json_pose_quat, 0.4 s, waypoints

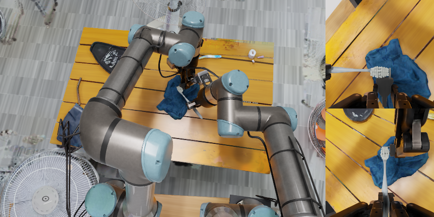R 396 -7 153, 1 37 -93, 54 -78 -31, 11. L 497 35 117, -37 3 -93, 74 61 -27, 26. Camera 73 -2 1207, 27 10 -96, 13 -99 -7
{"right": {"position": [0.396, -0.007, 0.153], "rotation": [0.180, -0.943, -0.275, -0.057], "gripper": 0.011}, "left": {"position": [0.497, 0.035, 0.117], "rotation": [0.179, -0.433, -0.881, 0.068], "gripper": 0.026}}

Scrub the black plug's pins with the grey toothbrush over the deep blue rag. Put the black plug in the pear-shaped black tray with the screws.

{"right": {"position": [0.412, 0.005, 0.148], "rotation": [0.180, -0.943, -0.275, -0.058], "gripper": 0.000}, "left": {"gripper": 0.000}}
